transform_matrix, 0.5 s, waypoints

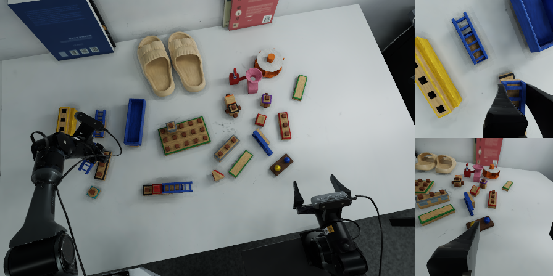R 172 -310 122, 92 -7 -38, -3 -99 11, 100. L 406 299 80, 23 -12 -97, -63 -77 -5, 31. Camera 118 13 930, 29 -6 -96, -19 -98 0
right matrix: 0.382 -0.026 0.924 0.172 0.095 -0.993 -0.067 -0.310 0.919 0.113 -0.377 0.122; gripper: 0.100
left matrix: 0.740 -0.634 0.227 0.406 -0.624 -0.772 -0.123 0.299 0.253 -0.051 -0.966 0.080; gripper: 0.031

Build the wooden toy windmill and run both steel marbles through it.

right matrix: 0.382 -0.026 0.924 0.172 0.096 -0.993 -0.067 -0.310 0.919 0.114 -0.377 0.122
left matrix: 0.243 -0.965 0.103 0.331 -0.941 -0.260 -0.218 0.214 0.237 -0.044 -0.970 0.083; gripper: 0.018
